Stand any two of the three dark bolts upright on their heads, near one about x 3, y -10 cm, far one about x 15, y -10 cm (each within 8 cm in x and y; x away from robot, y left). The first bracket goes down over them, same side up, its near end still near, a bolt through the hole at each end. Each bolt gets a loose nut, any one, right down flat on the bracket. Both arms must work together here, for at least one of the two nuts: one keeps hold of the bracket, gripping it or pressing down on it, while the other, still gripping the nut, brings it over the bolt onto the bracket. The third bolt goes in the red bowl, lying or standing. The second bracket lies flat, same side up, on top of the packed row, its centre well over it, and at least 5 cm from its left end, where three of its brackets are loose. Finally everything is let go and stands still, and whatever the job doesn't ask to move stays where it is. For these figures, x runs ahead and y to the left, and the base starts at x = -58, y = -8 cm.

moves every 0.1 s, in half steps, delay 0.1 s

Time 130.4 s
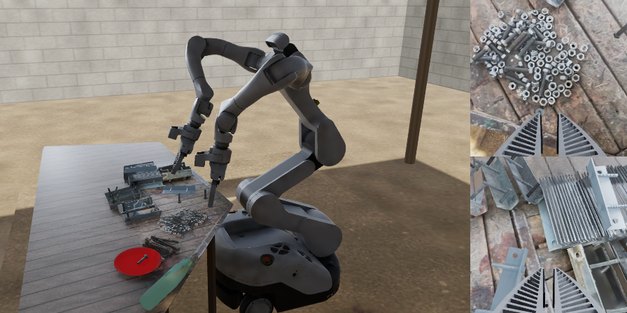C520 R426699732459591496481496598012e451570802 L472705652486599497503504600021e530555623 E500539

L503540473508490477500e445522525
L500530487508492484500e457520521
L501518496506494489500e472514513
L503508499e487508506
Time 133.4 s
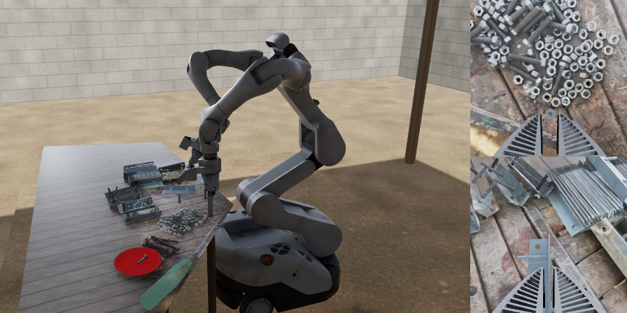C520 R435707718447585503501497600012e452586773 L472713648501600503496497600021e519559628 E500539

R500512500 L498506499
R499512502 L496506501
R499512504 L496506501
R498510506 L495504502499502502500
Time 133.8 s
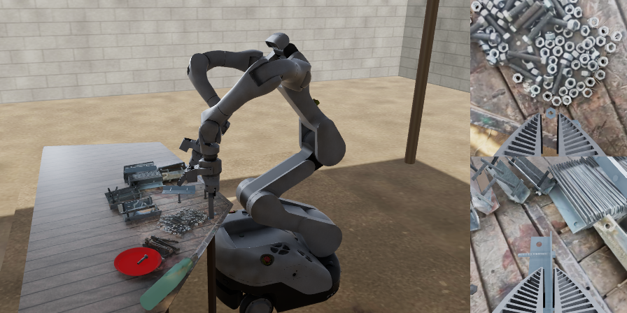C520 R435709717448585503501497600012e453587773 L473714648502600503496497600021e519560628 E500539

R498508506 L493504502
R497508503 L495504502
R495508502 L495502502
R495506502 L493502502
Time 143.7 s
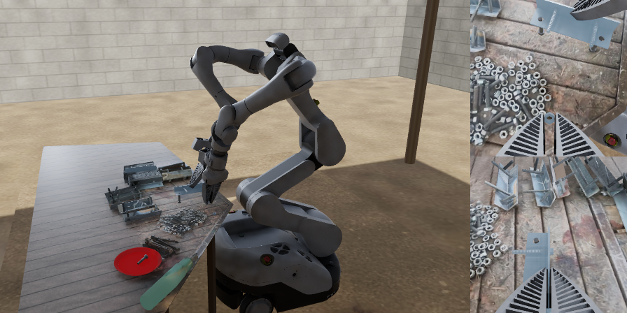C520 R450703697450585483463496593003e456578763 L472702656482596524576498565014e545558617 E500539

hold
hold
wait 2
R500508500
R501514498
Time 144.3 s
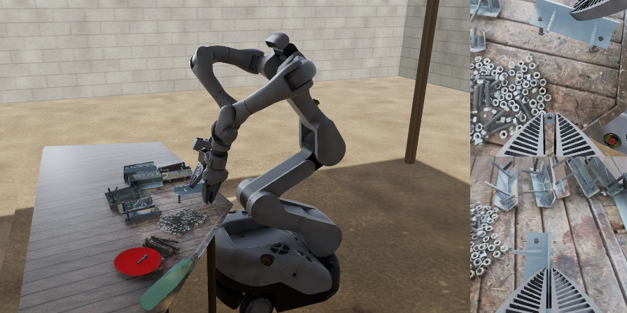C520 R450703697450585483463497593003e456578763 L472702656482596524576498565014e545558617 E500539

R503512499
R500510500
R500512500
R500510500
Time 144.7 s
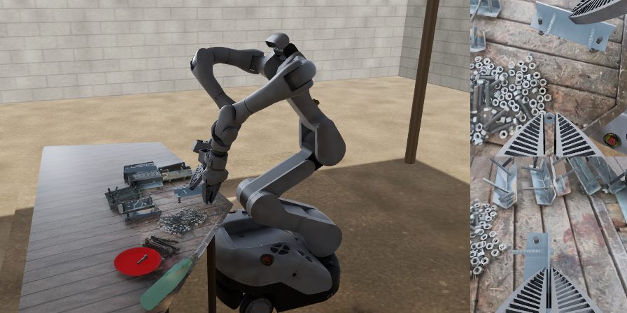C520 R450705697450585483463497593003e456580762 L472702656482596524576498565014e545558617 E500539

R501510498
R500510500
R500510500
R500508500
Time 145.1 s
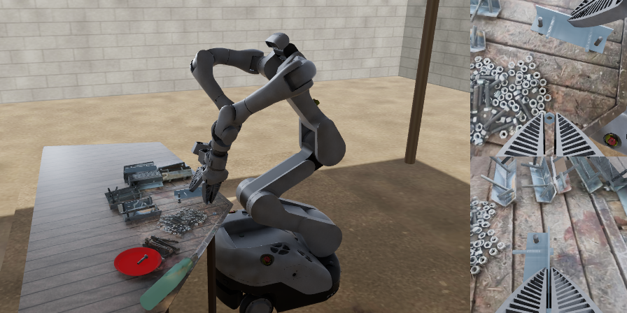C520 R450707697450585483463497593003e457581762 L472702656482596524576498565014e545558617 E500539

R501508498
R501508498
R501506498
R500506500
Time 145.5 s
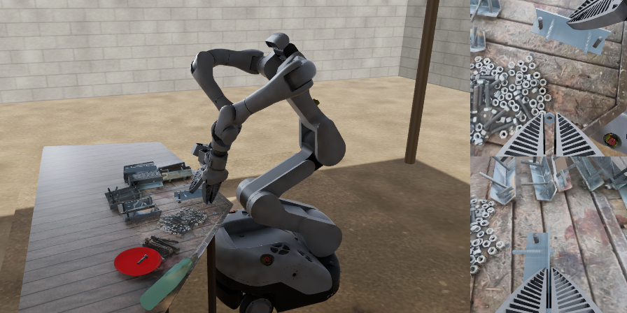C520 R450709697450585483463497593003e457583761 L472702656482596524576498565014e545558617 E500539

R500506500
R501504498
R501502498
R500504500
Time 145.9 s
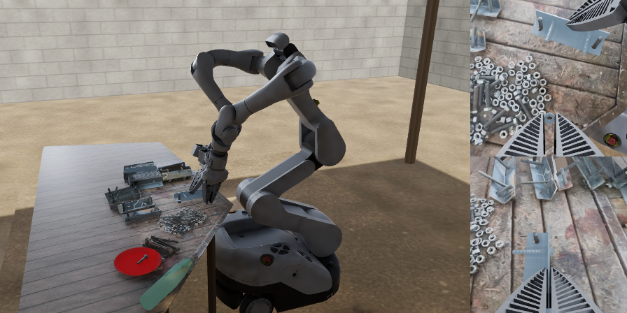C520 R450710696450585483463497593003e457584761 L472702656482596524576498565014e545558617 E500539

R500506500
R500506500
R501504498
R500504500
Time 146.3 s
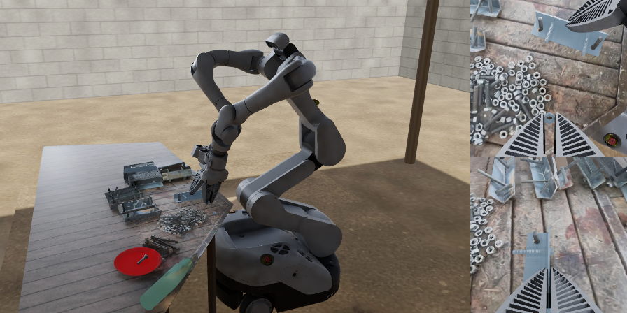C520 R450711696450585483463497593003e457584761 L472702656482596523576498565014e545558617 E500539

R502506501
R502506501
R501504498
hold
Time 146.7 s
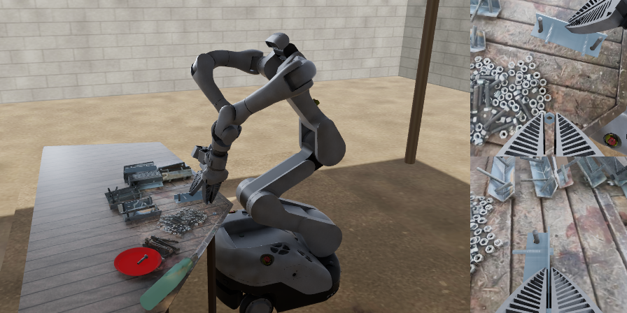C520 R450712696450585483463497593003e457585761 L472702656482596523576498565014e545558617 E500539

hold
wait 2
L498502495498502499490e496498501
L493502483494504498490e478492507
L485504465487506493490e454482518
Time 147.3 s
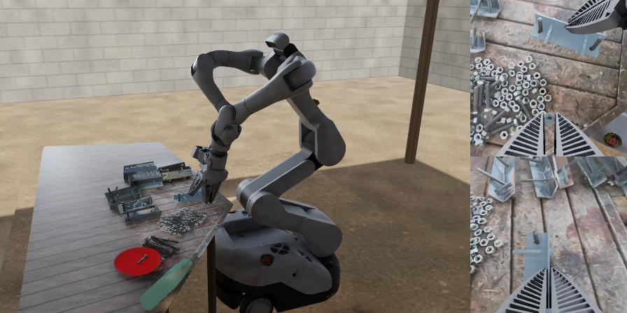C520 R449712696450585483463497593003e457585761 L471702655483596523577499564014e543558618 E500539

L470500460482510490490e430476531
L459500465481512487490e411476543
L448500480479514486490e400480556
L435498503479518488490e393486570
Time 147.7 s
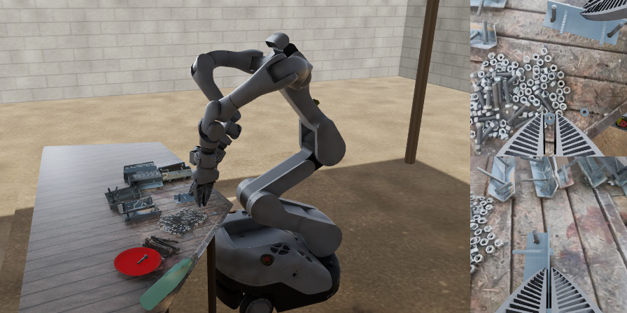C520 R450712696450585483463497593003e457585761 L464701648490599512581501558014e530554624 E500539

L431500533482520490490e391494582
L428502566486520491490e395502593
L431504593488520492490e404512598
L446510612493520491490e419518599
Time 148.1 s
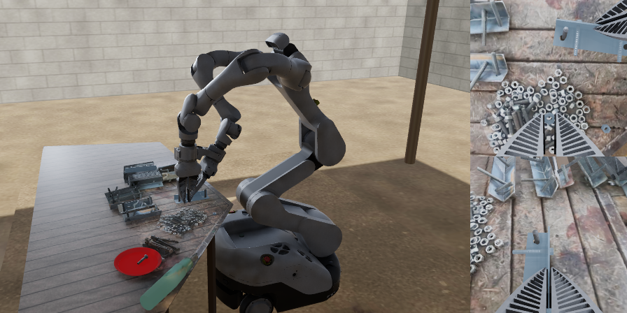C520 R450712696450585483463497593003e457585761 L448700657497600502588502547014e509553640 E500539

L463514618497518490490e434522591
L475512612500516494490e451520580
L487510593499512496490e465516562
L494506559501506496490e480512540
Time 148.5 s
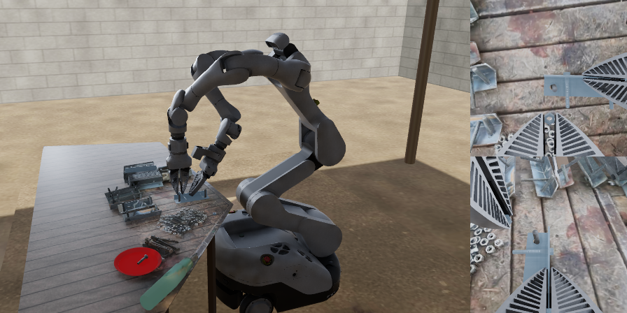C520 R450712696450585483463497593003e457585761 L441702679501600500593499536014e497556656 E500539

L500506523e492506516
L501502504
hold
hold
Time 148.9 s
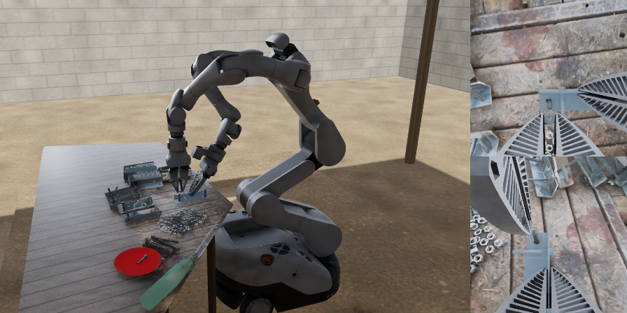C520 R450712696450585483463497593003e457585761 L440702684502600500594498534014e495557661 E500539

hold
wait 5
L497502503
L496502505
L500504506
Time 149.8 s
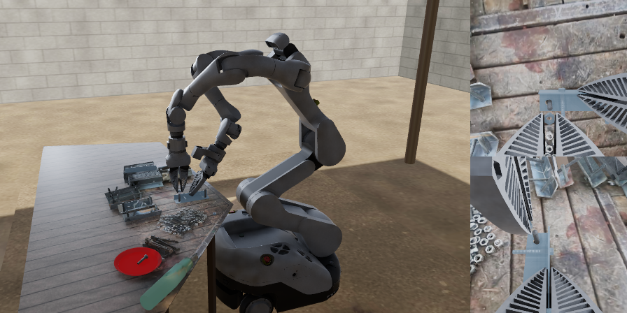C520 R450712696450585483463497593003e457585761 L440702684502600500594498534014e495557661 E500539

L500504506
L498504506
L495502507
L498502506
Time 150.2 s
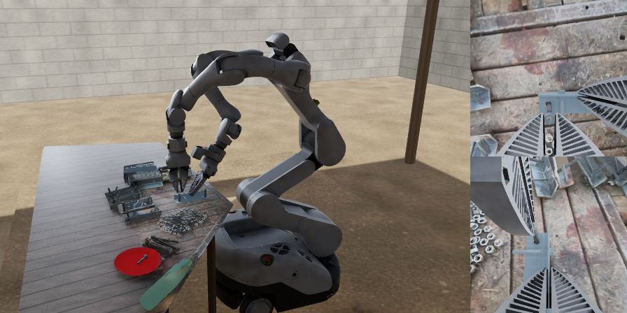C520 R450712696450585483463497593003e457585761 L440703685503600500594497534014e494558661 E500539

L501502504
L499504504
L498504506
L499504504
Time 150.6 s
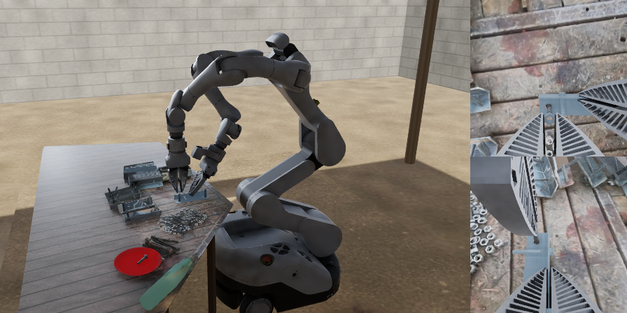C520 R450712696450585483463497593003e457585761 L439703686503600500594497534014e494558662 E500539

L499506502
L500506500
L500504500
hold
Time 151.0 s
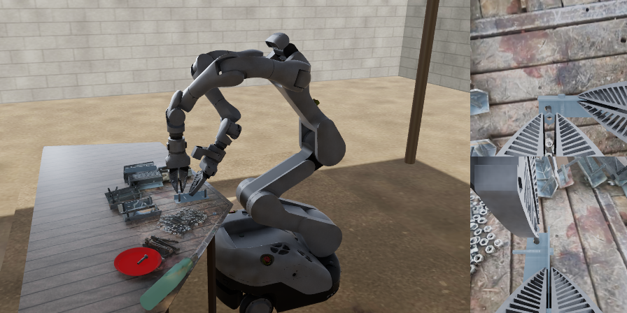C520 R450712696450585483463497593003e457585761 L440704686503600501594497534014e494559662 E500539

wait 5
L498502499
L498504499
L500504500
L500506500
L498504499
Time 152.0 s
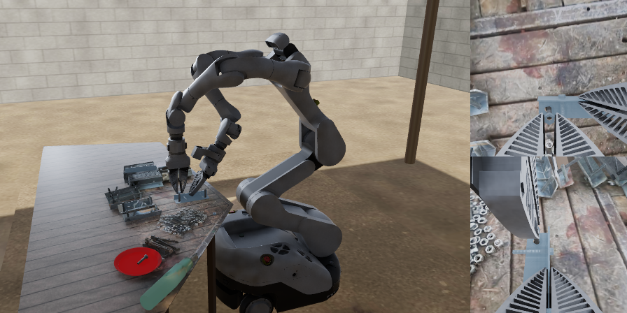C520 R450712696450585483463497593003e457585761 L439705686503600500594497535014e494560662 E500539

L498504499
L498506499
L498506499
hold
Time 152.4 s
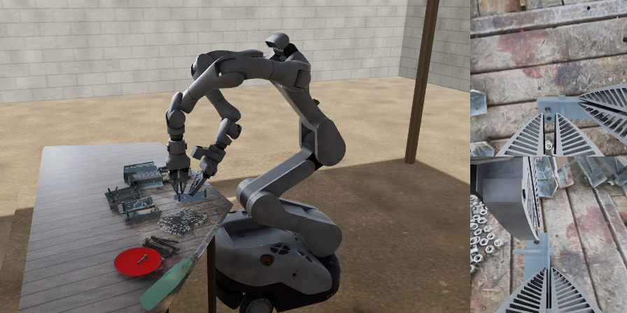C520 R450712696450585483463497593003e457585761 L440706686503600500594497535014e493560663 E500539

hold
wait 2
L496508499
L498514499
L500512500
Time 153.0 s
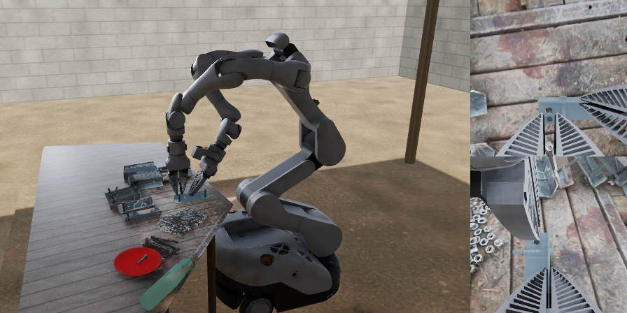C520 R450712696450585483463497593003e457585761 L439707686503600500594497535014e493561663 E500539

L500510500
L499512497
L499512497
L500508500
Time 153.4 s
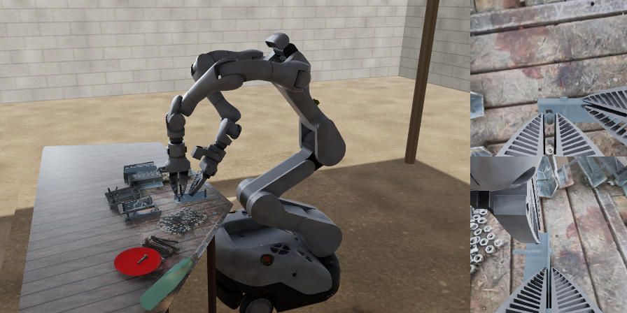C520 R450712696450585483463497593003e457585761 L439709686503600500594497535014e493563663 E500539

L500508500
L498508499
L498508499
L500508500
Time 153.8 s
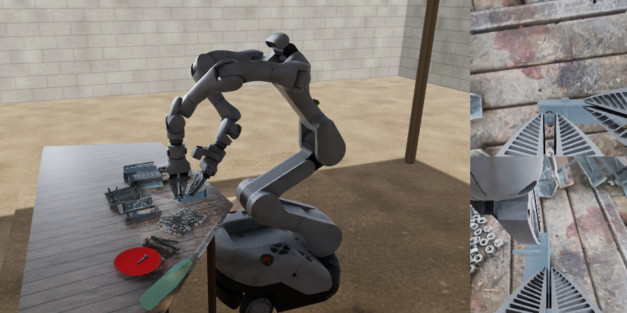C520 R450712696450585483463497593003e457585761 L439711686503600500594497535014e492564663 E500539

L500508500
L498506499
L498504499
L498504499
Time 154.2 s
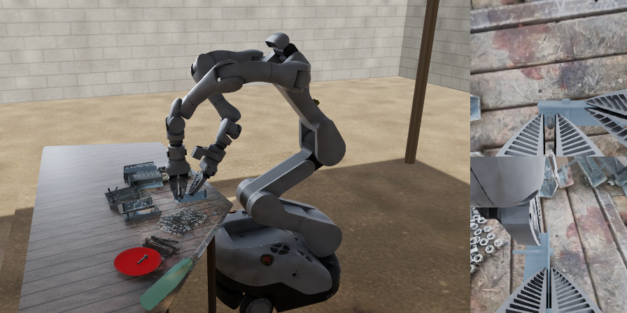C520 R450712696450585483463497593003e457585761 L439712686503600500594497535014e492565664 E500539

L498506499
L500506500
L500506500
L500504500
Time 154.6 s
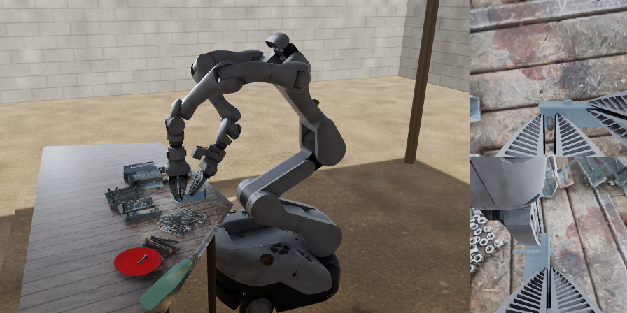C520 R450712696450585483463497593003e457585761 L438713686502600500594498535014e492566664 E500539

L500504500
L498504499
hold
L500504500
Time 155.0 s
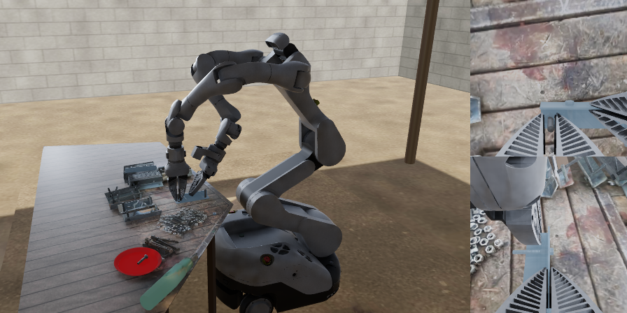C520 R450712696450585483463497593003e457585761 L438714686502600500594498535014e491567664 E500539

L500506500
L502504501
hold
hold
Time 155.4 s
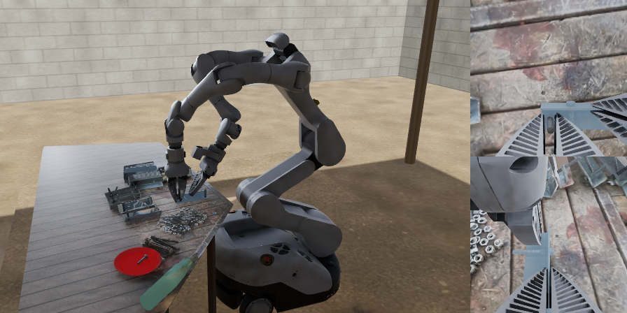C520 R450712696450585483463497593003e457585761 L438715686502600500594498534014e491567664 E500539

hold
hold
L502502501
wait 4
R500500500500500500514 L500500500498500499514
R500500500500500500511 L500500500500500500506
R500500500500500500508
hold
hold
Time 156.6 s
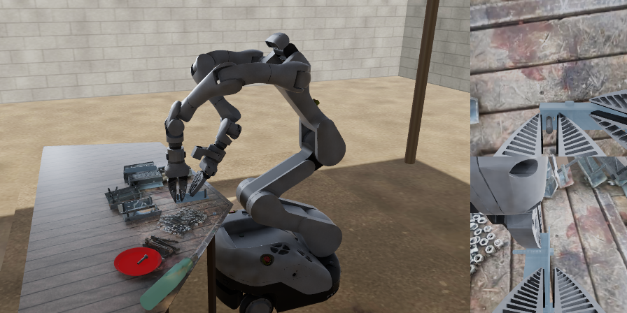C520 R450712696450585483463497593012e457585761 L438715686503600500594497534020e491567664 E500539

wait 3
R500496500 L500498500
R500492500 L500494500
R502482501 L498492499
R502472501 L500492500
R499462502 L502484501
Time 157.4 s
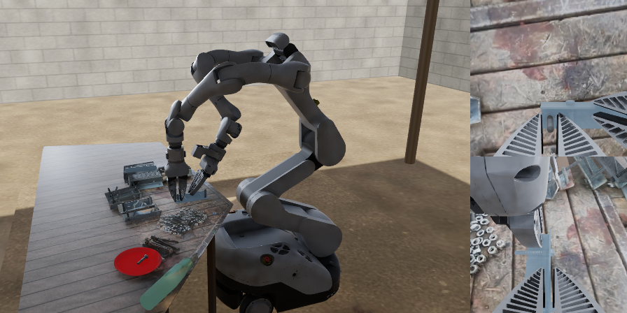C520 R450710696450585483463497593012e457583761 L438714686502600500594498534020e491567664 E500539

R497456503 L502476501
R494462511 L502480501
R492472518 L502486501
R492476523 L502488501
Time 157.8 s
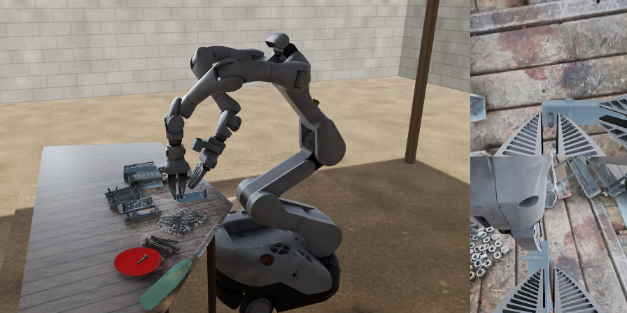C520 R449702697450585483463497593012e456577763 L438711686502600500594498534020e492564664 E500539

R490478522 L502488501
R490478522 L504488499
R490478522 L504488499
R492484516 L504492501
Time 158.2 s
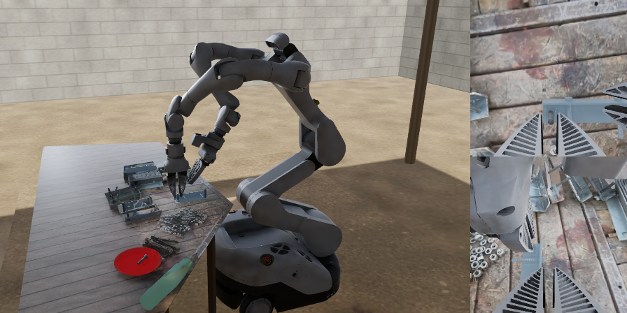C520 R448698701450585483463497593012e455573767 L437709686502600500594498534020e492563664 E500539

R490486518 L504492501
R490486524 L504490501
R489484526 L502488501
R490482524 L502488501
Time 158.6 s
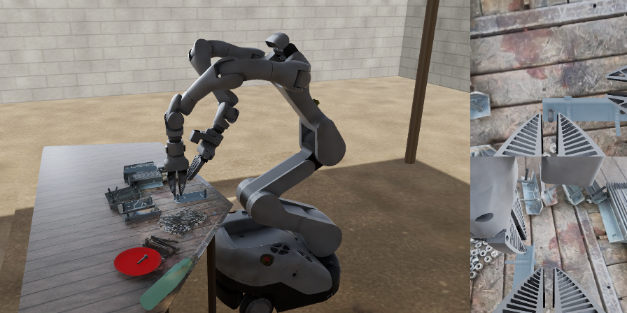C520 R447695705450585483463497593012e454569770 L437707686502600500594498534020e493562663 E500539

R490480524 L504488501
R490480524 L504488501
R490482522 L504488501
R492486518 L504490501
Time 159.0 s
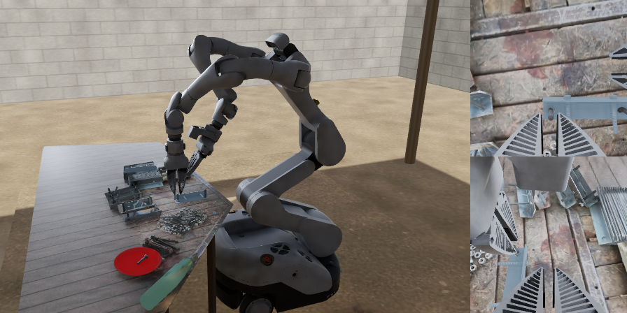C520 R445692709450585483463497593012e454565776 L437705686502600500594498534020e493560663 E500539

R480468544 L504466499
R470446572 L504440499
R477458547 L498456499
R490480511 L498484499
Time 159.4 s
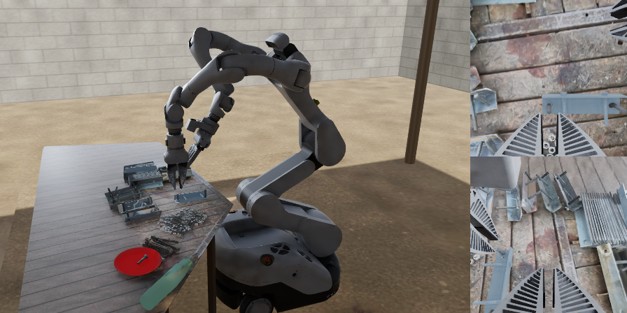C520 R441686719450585483463496593012e454557784 L438699686502600500594498534020e495556663 E500539

R500496500 L504498499
L504498499
hold
hold
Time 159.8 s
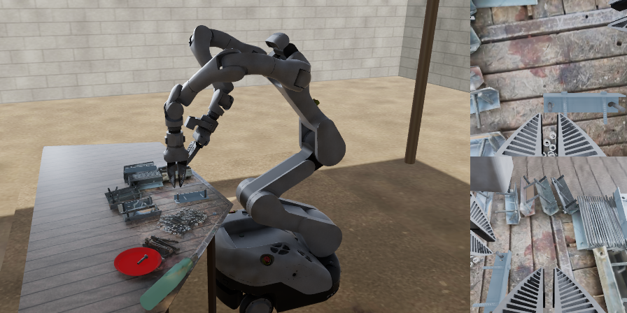C520 R441684720450585483463497593012e454555787 L438698686502600500594498534020e495555662 E500539

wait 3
L499500496e501500496
L498502482504498501500e507500481
L495506460511496504500e517500457
L495508443516494508500e529502434
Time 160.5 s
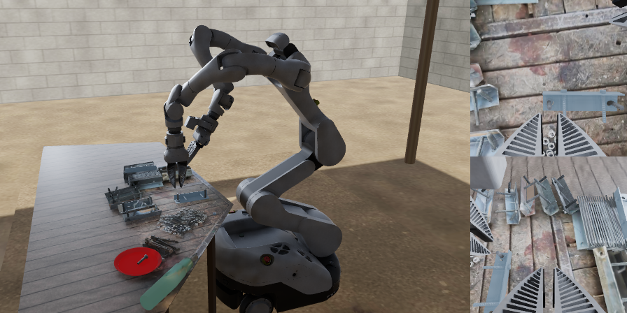C520 R441684720450585483463497593012e454555787 L438698684502600503593497536020e497555659 E500539

L500508434522490510500e542504415
L510508429528488510500e554508405
L520506431533488514500e570514397
L531502443537486515500e585518396
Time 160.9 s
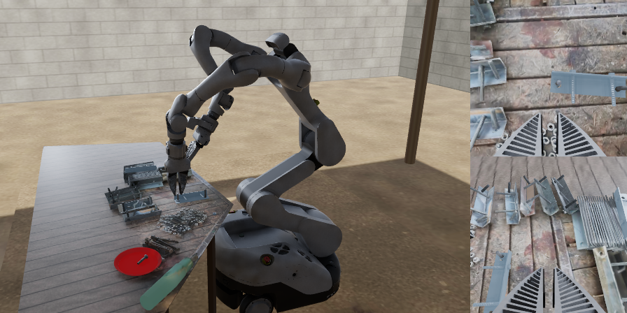C520 R441684720450585483463497593012e454555787 L440700671496598520591495541020e506556643 E500539

L538496458540484518500e598526401
L548490472541484521500e608530409
L550480490543484523500e615536419
L547468506542484525500e618542435
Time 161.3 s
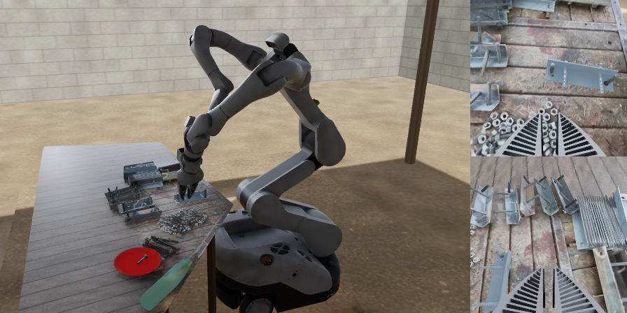C520 R441684720450585483463497593012e454555787 L450699663481587545587493549020e525562624 E500539

L543460517541484527500e615544449
L538454526538484526500e606544463
L531452528534486525500e595542476
L521452526528488523500e577538487
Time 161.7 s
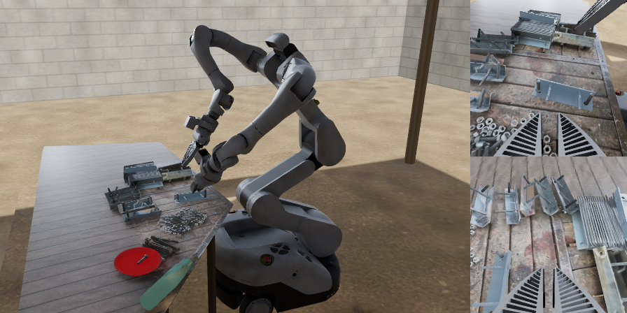C520 R441684720450585483463497593012e454555787 L459690667462567564582493557020e546570614 E500539

L519464519519492517500e558528493
L509476512511496512500e535516497
L502488505504498506500e515508499
L503500503
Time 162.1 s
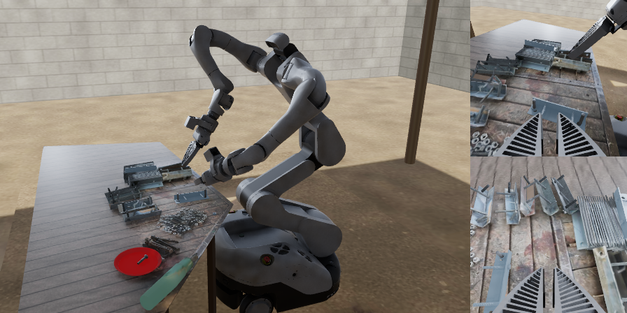C520 R441684720450585483463497593012e454555787 L461684670452554569579494560020e557575613 E500539

hold
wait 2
L500504500e498500499
L499510497e496506501
L496516492499498504500e494512500
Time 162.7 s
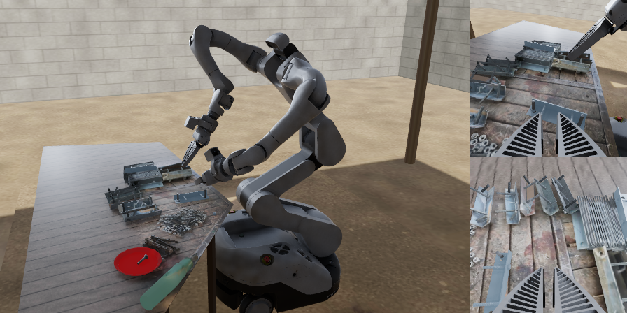C520 R441684720450585483463497593012e454555787 L461684670451553569579494560020e557576613 E500539

L501528492501494504500e492520499
L499532491502492505500e489528500
L499540491502492507500e487534500
L505546493502492507500e487542500
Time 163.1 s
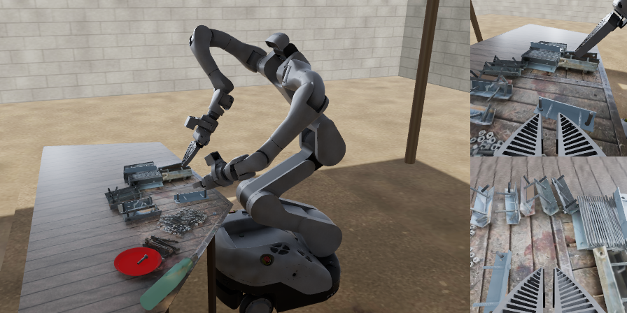C520 R441684720450585483463497593012e454555787 L459688668446551567577498564020e555580613 E500539

L513552494504490506500e489548500
L517554493506488506500e492554504
L523554493506488506500e496558505
L531554496506486506500e502560507
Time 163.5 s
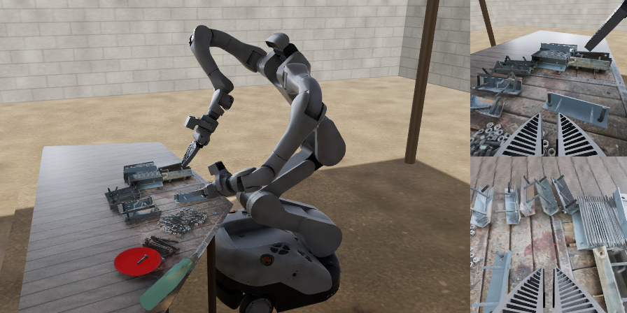C520 R441684720450585483463497593012e454555787 L458695666437544563572502570020e553589613 E500539

L535552495508486507500e506562508
L542548496508486507500e509564510
L551550494509484505500e517562512
L551542494509484505500e521558512
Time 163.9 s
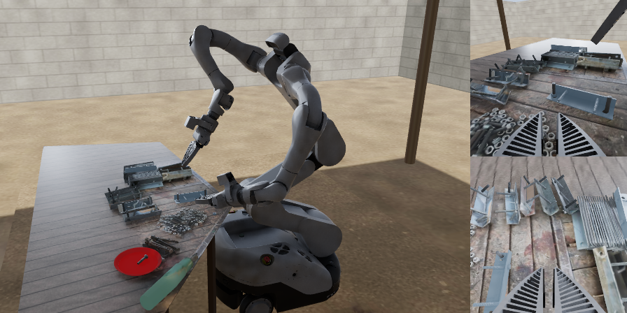C520 R441684720450585483463497593012e454555787 L462702663427536558563504577020e554601615 E500539

L557540494508484503500e523552512
L558534493508484503500e525546513
L550522490508486503500e525540513
L549522494506488500500e526534511
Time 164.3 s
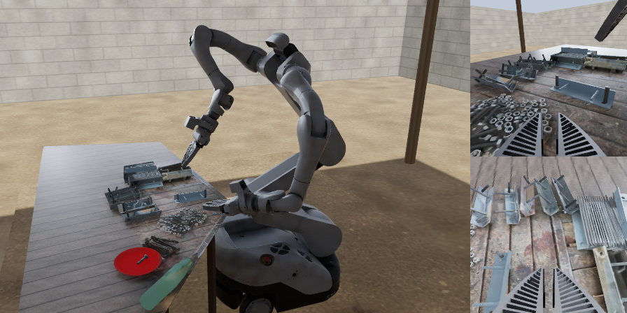C520 R441684720450585483463497593012e454555787 L470707660419530550553503584020e559611617 E500539

L539516490506490502500e522528510
L534514495504494501500e516524508
L524512498e511512506
L509504499e504504501
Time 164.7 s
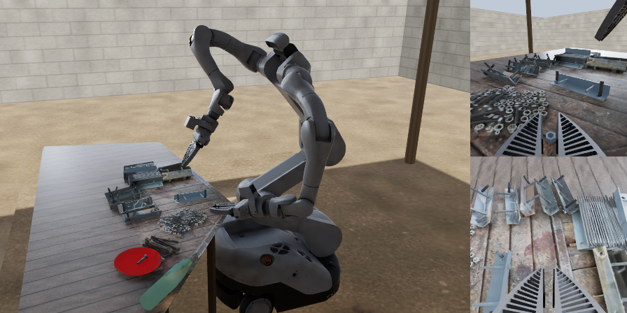C520 R441684720450585483463497593012e454555787 L476709659416527546548501587020e562616619 E500539

hold
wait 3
L501502498500498500506
L501506498500498500506
L503508503
